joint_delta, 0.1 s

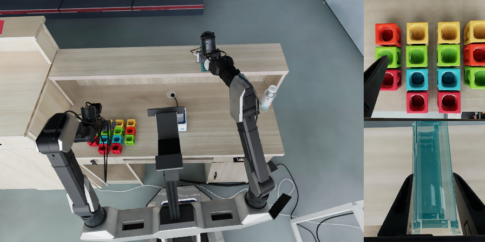R joints 22 126 -136 26 -27 7, 598 -211 349, 85 -9 -52, -11 -99 0, 40. L joints -3 98 -36 -29 -1 2, 391 316 158, 64 -6 -76, -10 -100 0, 105. Camera -190 -30 1108, 50 -3 -87, -10 -99 -2

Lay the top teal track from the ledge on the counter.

R529372683441474508488 L500500500500500500501
